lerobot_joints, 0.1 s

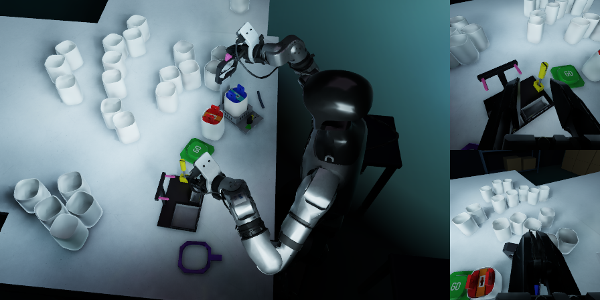R joints -42 -51 -23 -16 91 73 -56, 373 -274 278, 92 -20 -35, -21 -98 2, 3. L joints -26 59 -4 -36 -83 51 35, 332 127 174, 85 -30 -43, -34 -94 0, 36. Camera 58 608 1090, 20 -53 -83, -94 -35 0
{"right_j1.pos": -42.3, "right_j2.pos": -50.7, "right_j3.pos": -22.9, "right_j4.pos": -16.3, "right_j5.pos": 90.8, "right_j6.pos": 72.7, "right_j7.pos": -56.0, "right_grip.pos": 4, "left_j1.pos": -25.8, "left_j2.pos": 59.2, "left_j3.pos": -3.8, "left_j4.pos": -35.7, "left_j5.pos": -83.0, "left_j6.pos": 51.2, "left_j7.pos": 34.7, "left_grip.pos": 45}

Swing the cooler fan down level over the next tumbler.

{"right_j1.pos": -41.3, "right_j2.pos": -50.1, "right_j3.pos": -22.9, "right_j4.pos": -16.8, "right_j5.pos": 89.2, "right_j6.pos": 72.2, "right_j7.pos": -54.2, "right_grip.pos": 3, "left_j1.pos": -25.8, "left_j2.pos": 59.2, "left_j3.pos": -3.8, "left_j4.pos": -35.7, "left_j5.pos": -83.0, "left_j6.pos": 51.2, "left_j7.pos": 34.7, "left_grip.pos": 46}
